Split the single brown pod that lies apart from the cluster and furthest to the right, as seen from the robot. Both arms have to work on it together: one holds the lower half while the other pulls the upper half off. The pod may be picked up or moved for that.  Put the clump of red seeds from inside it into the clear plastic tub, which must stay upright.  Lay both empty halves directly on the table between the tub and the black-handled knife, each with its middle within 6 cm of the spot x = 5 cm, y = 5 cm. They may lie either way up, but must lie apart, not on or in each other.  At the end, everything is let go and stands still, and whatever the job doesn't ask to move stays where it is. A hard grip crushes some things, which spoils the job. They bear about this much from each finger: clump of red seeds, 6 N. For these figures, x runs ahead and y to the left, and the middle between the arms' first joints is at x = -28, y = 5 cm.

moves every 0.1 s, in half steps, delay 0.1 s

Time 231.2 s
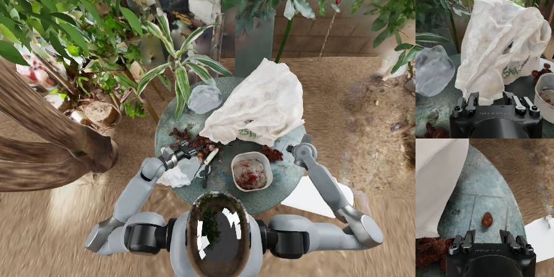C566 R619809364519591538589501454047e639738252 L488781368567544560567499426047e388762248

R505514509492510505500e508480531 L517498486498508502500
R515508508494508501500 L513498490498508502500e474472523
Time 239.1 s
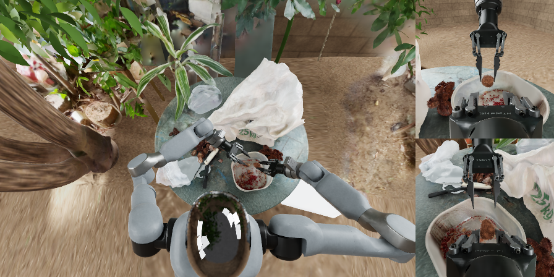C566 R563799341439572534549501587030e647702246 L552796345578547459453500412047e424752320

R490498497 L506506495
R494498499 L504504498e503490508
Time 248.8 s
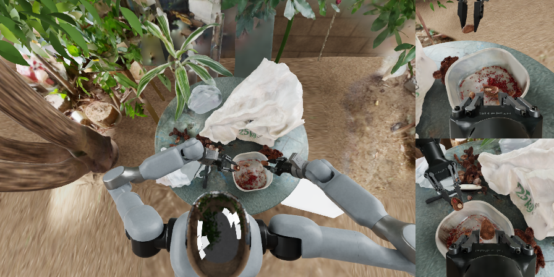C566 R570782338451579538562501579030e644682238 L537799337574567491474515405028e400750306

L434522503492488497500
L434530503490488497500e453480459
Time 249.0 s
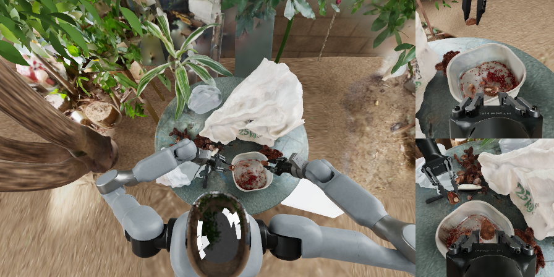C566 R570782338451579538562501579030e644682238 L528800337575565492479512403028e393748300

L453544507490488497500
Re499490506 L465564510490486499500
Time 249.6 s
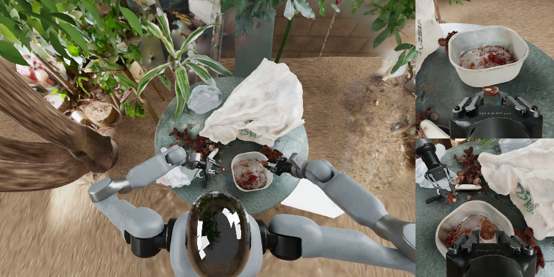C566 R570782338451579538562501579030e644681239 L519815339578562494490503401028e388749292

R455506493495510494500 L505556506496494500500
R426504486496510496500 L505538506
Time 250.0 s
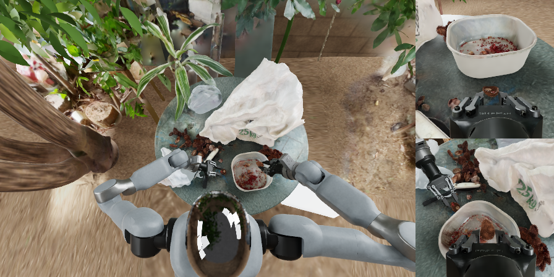C566 R562784337459583539569500573030e646689242 L520824339578562495493501400028e391753291

R424504484500510504500 L500510502498498500514
R455504491502506504500 L498506502500500500514
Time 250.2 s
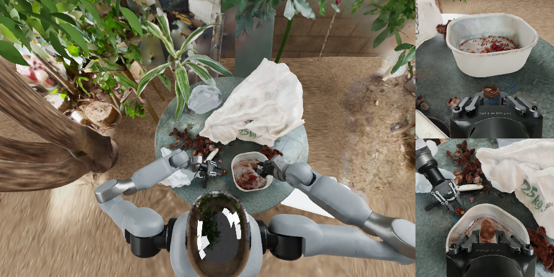C566 R557784336461583539571500570030e647696244 L520825339578562495494500400028e391754291

R478504486 L500502502500500500511
hold
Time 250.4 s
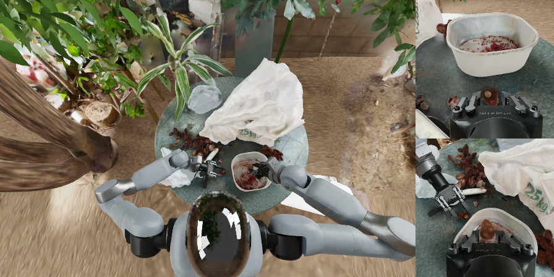C566 R551785335461582541573500568030e647701246 L520826339579562495494500400039e391754291

hold
hold
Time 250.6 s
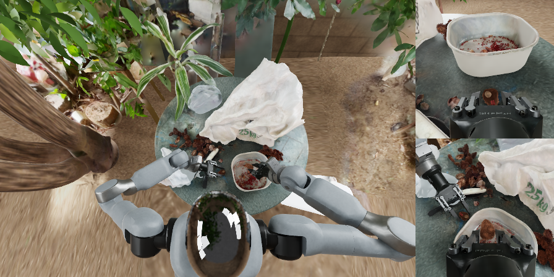C566 R551785334461582541573500568030e647701246 L521826339579562495494500400041e391754291

hold
hold
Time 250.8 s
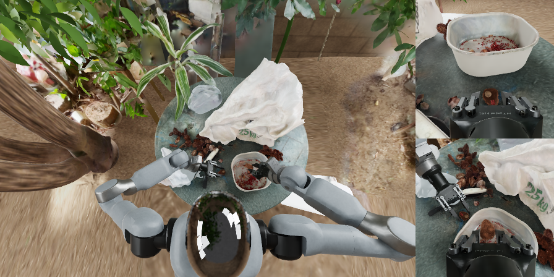C566 R551785334461582541573501568030e647701246 L520826339579562495494500400041e391754291

hold
hold
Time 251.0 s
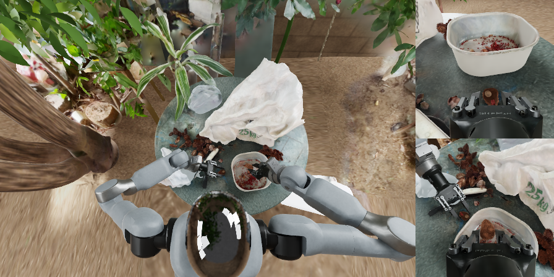C566 R551785334461582541573501568030e647701246 L520826339578562495494500400041e391754291

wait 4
R473506497500498502500 L486474502
R447510494502496504500 L472448503
R453508491 L479456506
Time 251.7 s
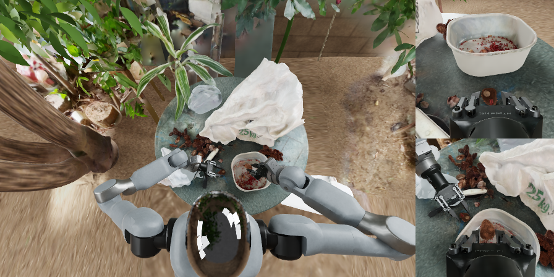C566 R548786334460581542573501569030e647704247 L518823339578562495494499400041e390752291

R451510491500494500500 L477460507502498498500
R441516495 L460458506500496498500
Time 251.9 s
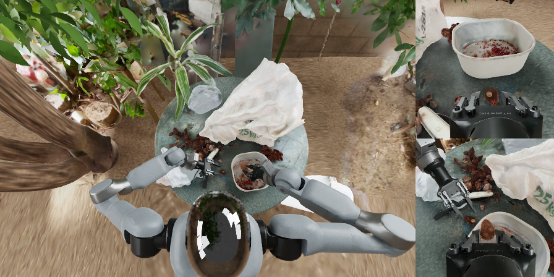C566 R544787333458581542572501569030e647708251 L516819340579562495494500400041e387749290

R424518488500492500500 L447452516
R426524488502490500500 L449456516502496498500
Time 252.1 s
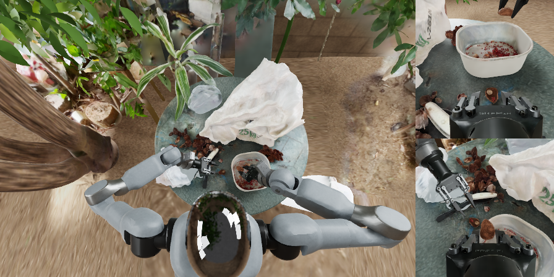C566 R537789333458581541571501570030e646712258 L511815341579561496496499400041e384746288

R432534488498492500500 L448458522502494496500
R432538486496494500500 L444464520502494498500
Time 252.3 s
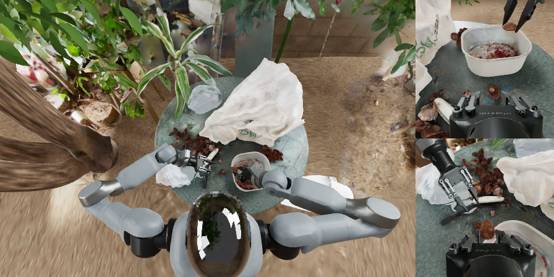C566 R530791332457581541569500572030e645717266 L506810343579561498498499400041e380742286

R459524495 L467478512
R463532490496496498500 L469476512500498498500
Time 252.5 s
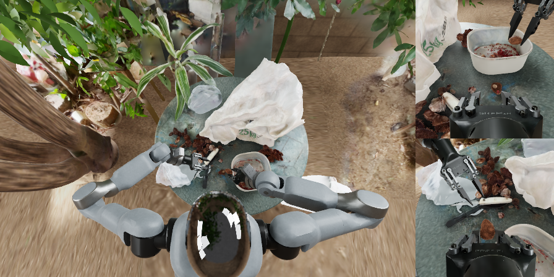C566 R525794331457581540568500573030e643721272 L501808345580560500500500400041e378740285

R459548493495494492500e466526576 L461466512500498496500
R447554492493492493500e456532590 L445464526502494500500
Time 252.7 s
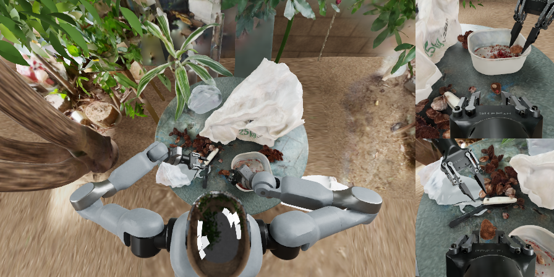C566 R521798330457582538567501574030e640725278 L498804346580559500500499400041e376737283

R468534498498496496500 L468476516
R478542498495498492500 L487482506e495498489
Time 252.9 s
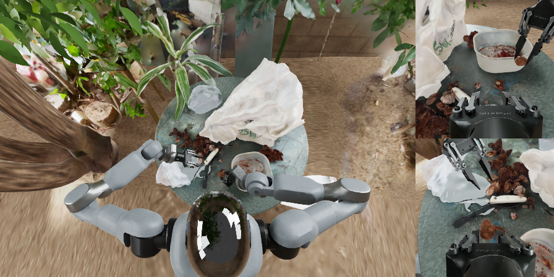C566 R516801329458584535566501576030e636727285 L493802348580560501502499400041e374734282

R475558497491496489500e457516567 L496482500e497500490
R469562495491494489500e452510574 L494482503
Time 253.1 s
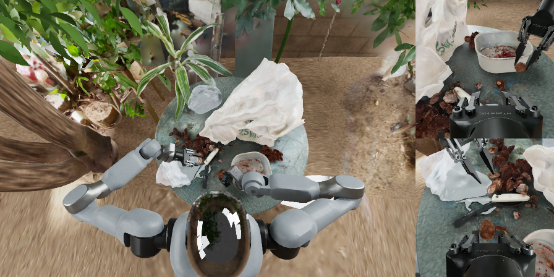C566 R513806328460586533565501576030e633730291 L491800349580560502503500400041e374734281

R482566504492496487500 L492480503
R486572500488496485500 L490476503502498500500
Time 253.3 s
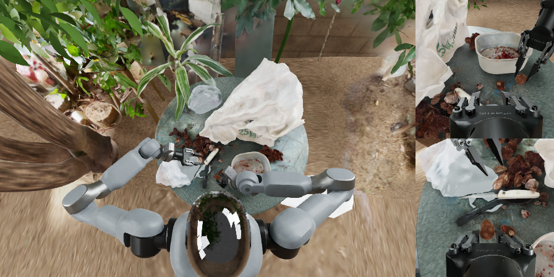C566 R510813328463588529564501577030e628732298 L491798349580559502503499400041e373733280

R494548501493498489500e463498546 L494484503
R496538504495498491500e469486546 L494484503
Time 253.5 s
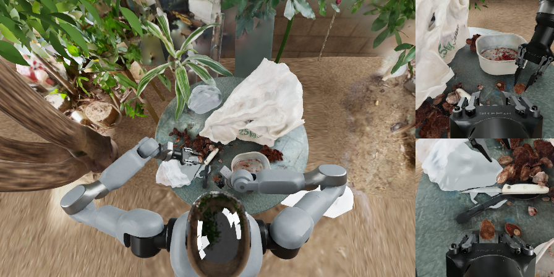C566 R509818327466590526563502578030e624734301 L490796349580559502503500400041e373732280

R501542506493498489500 L492482503
R501540506495498491500 L491478505
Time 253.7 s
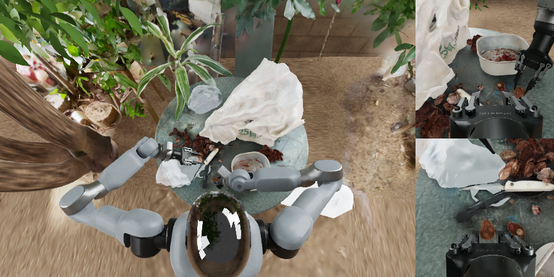C566 R508822327469592523562502578030e620732306 L489795349580559503503500400041e372731279

R503530506497498492500 L492480505500498498500
R504518502498500496514e480468534 L494482503
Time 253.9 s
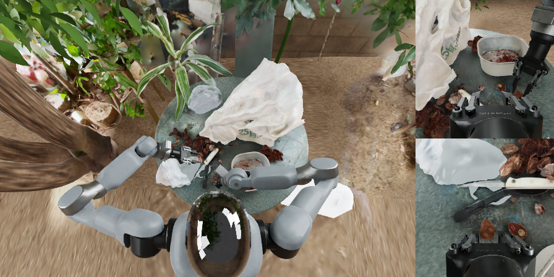C566 R508826328471593521562501579030e618733309 L488793350581559503504500400041e372730279

R502508502498500498512e482454538 L492484503
R507500507502498498509 L494486501
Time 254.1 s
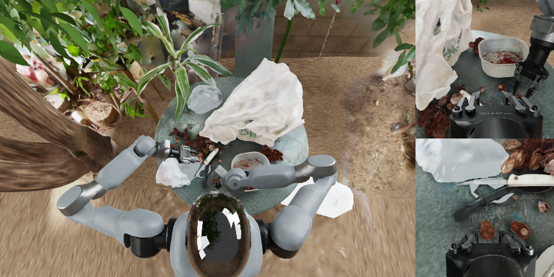C566 R508827327472594520562502578035e616730312 L488791350581559503504499400041e371729279

R504502504 L494486503
R502482500e491458523 L496490500
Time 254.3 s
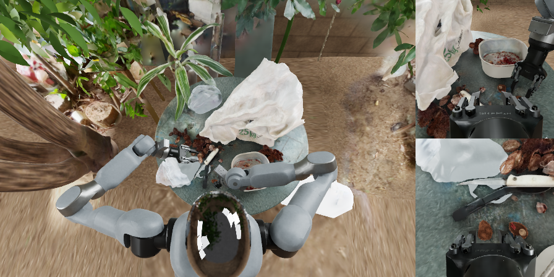C566 R508827328472594520562501579040e615727314 L487790351581559503505499400041e371729278

R502460502e491438529 L498490500
R499440506504498502500 L498494500
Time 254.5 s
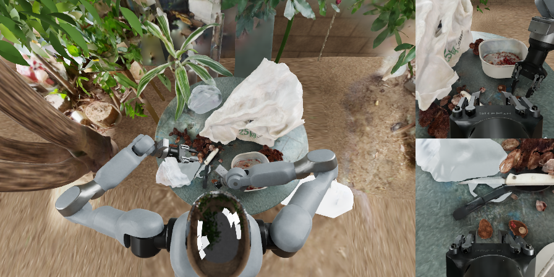C566 R509825327472594520562502578040e615724315 L487789351581559503505500400041e371728278

R500440502507498505500
R500444500507500507500
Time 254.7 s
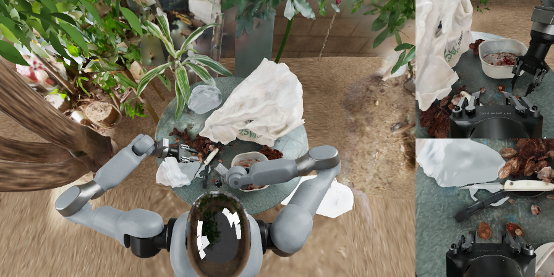C566 R509819328471594521562501578040e616719316 L487789351581559503504500400041e371728278

R500456502505500506500e503444510
R498466502e494436517
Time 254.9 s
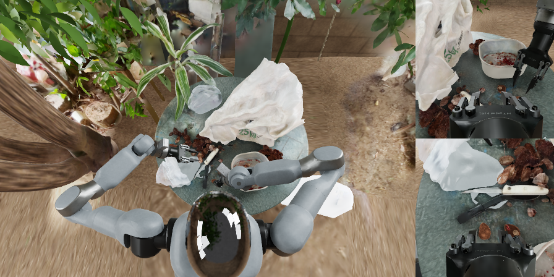C566 R509814327469592523562502578040e617715316 L487789351581559503504500400041e371728278

R502472504504498502500
R500476500
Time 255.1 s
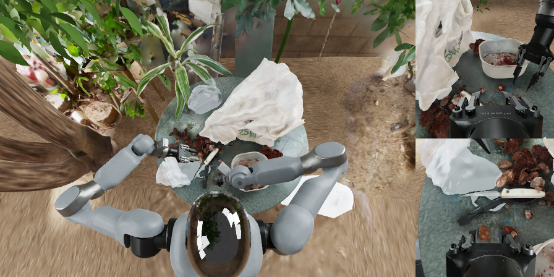C566 R508811328468592524562501578040e617710317 L486789351581559503505500400041e371728278

R502482500502500504500e498462504
R500484502e495458509
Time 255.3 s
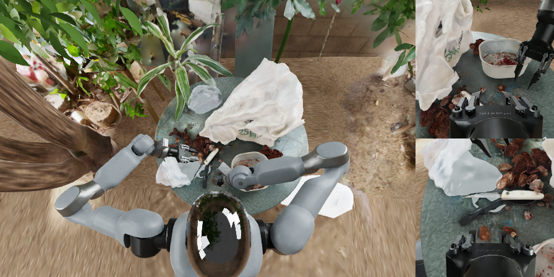C566 R508809328467591524562502578040e617708317 L486789351581559503505500400041e371728278

R504486500504498500500
R500486498
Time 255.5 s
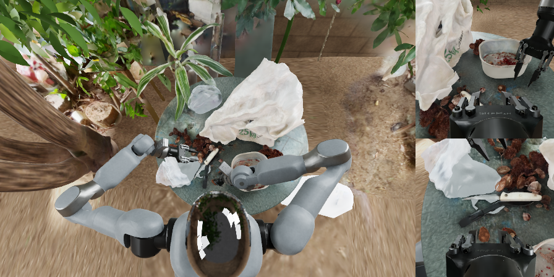C566 R509807328466591525562501578040e617704317 L486789351581559503504500400041e371728278

R500488498502500502500
R502488502e496468502
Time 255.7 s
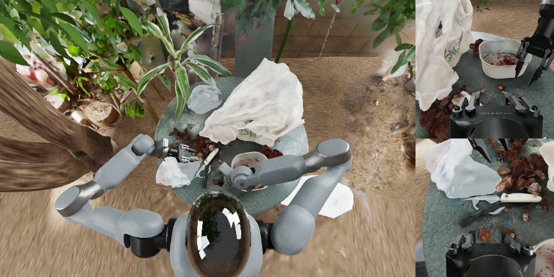C566 R508806328466590526562501579040e617703317 L486789351581559503504500400041e371728278

R502492502e494470505
hold
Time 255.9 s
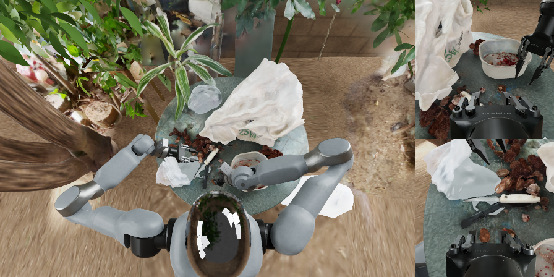C566 R508805328465590526562501578040e617701317 L486789351581559503504500400041e371728278

hold
hold
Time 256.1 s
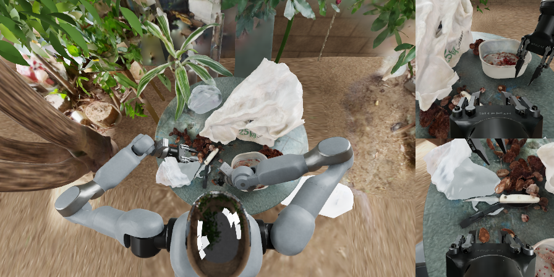C566 R509805328466590526562501578040e617700318 L486789351581559503504500400041e371728278

hold
hold
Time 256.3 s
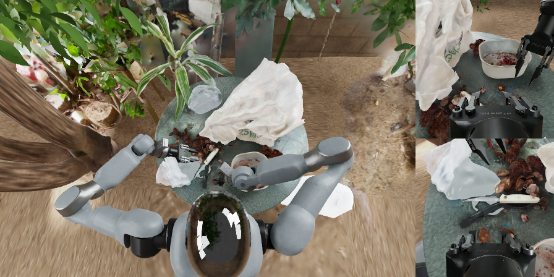C566 R509805328466590526562501578040e617700318 L486789351581559503504500400041e371728278

hold
hold
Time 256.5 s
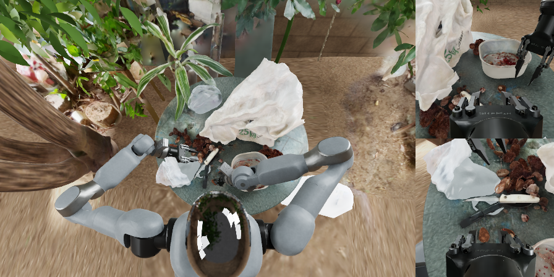C566 R509805328466590526562501578040e617700318 L486789351581559503504500400041e371728278

hold
hold
